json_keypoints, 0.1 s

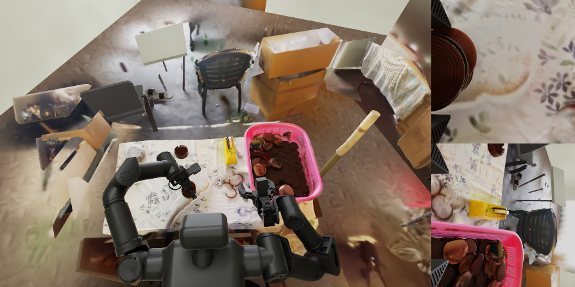R 375 -234 281, 82 11 -57, 15 -99 2, 108. L 454 93 27, 7 -12 -99, -88 -48 -1, 108. Camera -130 -41 1348, 57 -2 -82, -4 -100 -1
{"right": {"points": [277.1, -247.7, 349.2, 365.6, -171.2, 279.9, 384.8, -297.5, 282.7]}, "left": {"points": [445.4, 108.0, 146.0, 398.2, 62.8, 26.8, 510.5, 123.8, 27.7]}}

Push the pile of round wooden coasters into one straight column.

{"left": {"points": [444.1, 109.4, 143.9, 389.2, 73.8, 24.7, 510.3, 114.3, 25.2]}}
